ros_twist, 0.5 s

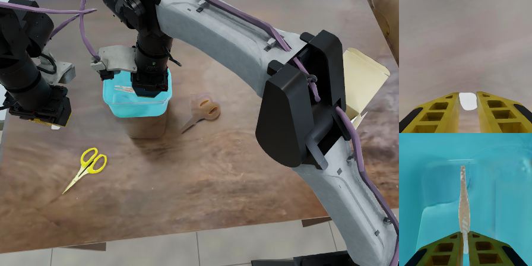R 396 45 37, -1 23 -97, 100 -4 -2, 4. L 346 230 21, -6 1 -100, -25 -97 1, 16. Camera 62 -3 547, 40 -10 -91, -12 -99 6

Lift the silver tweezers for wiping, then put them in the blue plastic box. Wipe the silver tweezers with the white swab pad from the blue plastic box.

right_twist: {linear: {x: -0.004, y: -0.001, z: -0.007}, angular: {x: -0.02, y: 0.02, z: 0.01}}
right_gripper: {position: 0.016}
left_twist: {linear: {x: 0.000, y: 0.000, z: 0.000}, angular: {x: 0.00, y: 0.00, z: 0.00}}
left_gripper: {position: 0.031}
